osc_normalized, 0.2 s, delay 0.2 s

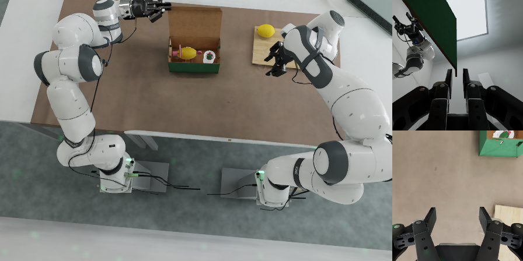R 441 -287 210, -3 40 -92, 100 9 1, 68. L 680 179 262, 2 -98 17, 97 6 22, 18. Camera -141 -8 1182, 26 1 -97, 8 -100 1

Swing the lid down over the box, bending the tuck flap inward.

[0.000, 0.000, 0.000, 0.000, 0.000, 0.000, -0.55, -0.006, -0.004, 0.000, 0.011, 0.009, 0.000, 1.00]
